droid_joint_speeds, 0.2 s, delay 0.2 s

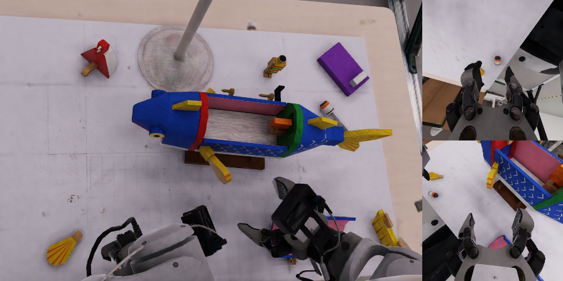R joints 93 36 -153 -104 -62 14 -3, 251 -102 89, 59 59 -55, 72 -70 3, 89. L joints 79 -62 -26 -110 83 -4 -86, 165 111 75, 9 9 -99, -93 -35 -12, 47. Camera 147 199 852, 26 -28 -92, -8 -96 27

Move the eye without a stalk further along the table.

[0.00, 0.00, 0.00, 0.00, 0.00, 0.00, 0.00, 0.26, -1.14, -0.03, 1.07, 0.31, -1.04, 0.81, 0.00, 0.60]
